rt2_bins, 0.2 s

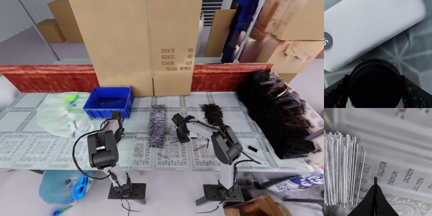R 306 -58 29, 5 3 -100, -97 -22 -6, 3. L 317 408 40, 8 33 -94, 97 -24 0, 64. Camera -113 57 877, 65 2 -76, 2 -100 -2

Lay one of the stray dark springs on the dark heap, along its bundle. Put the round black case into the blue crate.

0 136 111 145 128 130 120 255 155 136 152 136 117 104 192
